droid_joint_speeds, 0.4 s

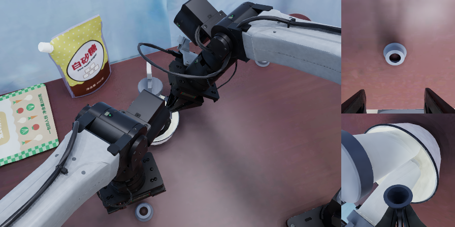R joints 24 107 79 -49 -34 44, 321 -66 116, -4 59 -81, -28 -78 -55, 8. L joints -51 103 79 -72 8 -53, 171 59 103, -18 -1 -98, 3 -100 1, 56. Camera 49 37 710, 39 -14 -91, -34 -94 0

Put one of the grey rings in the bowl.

[0.04, 0.12, -0.12, 0.26, 0.01, 0.04, 1.00, -0.05, 0.04, -0.34, 0.39, 0.01, -0.05, 0.43]
